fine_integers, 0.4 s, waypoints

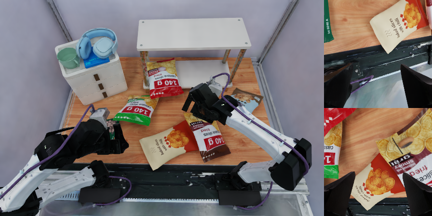R 264 -109 198, 62 9 -78, -27 -91 -33, 83. L 92 203 240, 56 -38 -74, -11 -92 38, 83. Camera -166 13 953, 51 2 -86, 2 -100 -2
26385,-10876,19843,-27114,5441,-9199,8320,9234,20287,24033,26039,137,8299,8320

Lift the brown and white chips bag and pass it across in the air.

33013,183,12464,-27801,10760,-7481,8320,4961,8675,18698,26295,-5904,7003,8320
